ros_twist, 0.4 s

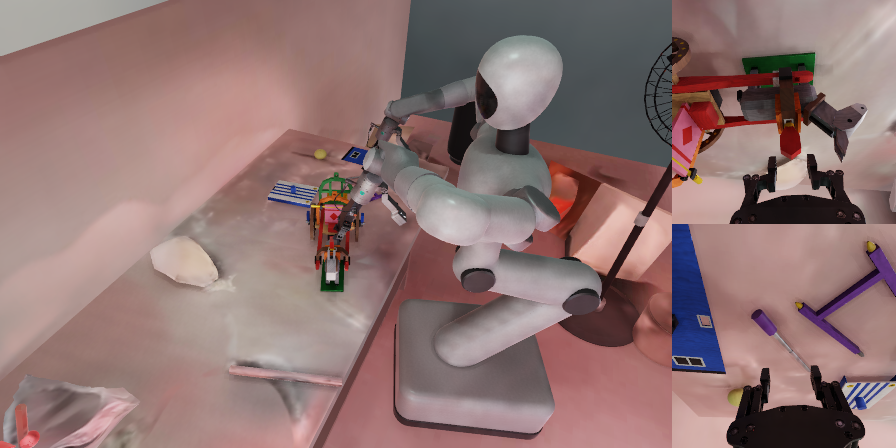R 384 -443 90, 38 -9 -92, 17 99 -3, 44. L 442 95 205, 42 3 -91, -6 100 1, 34. Camera 349 975 1016, 8 -74 -66, -99 -11 0

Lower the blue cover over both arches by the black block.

right_twist: {linear: {x: -0.048, y: -0.105, z: -0.008}, angular: {x: 0.00, y: -0.09, z: -0.12}}
right_gripper: {position: 0.045}
left_twist: {linear: {x: 0.000, y: 0.000, z: 0.000}, angular: {x: 0.00, y: 0.00, z: 0.00}}
left_gripper: {position: 0.034}
